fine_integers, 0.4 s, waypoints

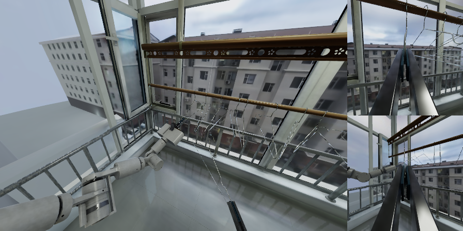R 243 -213 0, 90 18 41, 19 -98 0, 2. L 703 -71 83, 67 -65 35, -69 -72 -1, 2. Base. Camera 49 -1 470, 88 0 -47, 0 -100 0
24254,-21290,45,-16165,-1574,-24955,249,70252,-7102,8293,13940,-5707,20235,224,0,0,0

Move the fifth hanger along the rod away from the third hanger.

24265,-21319,54,-16167,-1563,-24959,0,73126,-1119,8694,14532,-4748,20887,0,0,0,-9
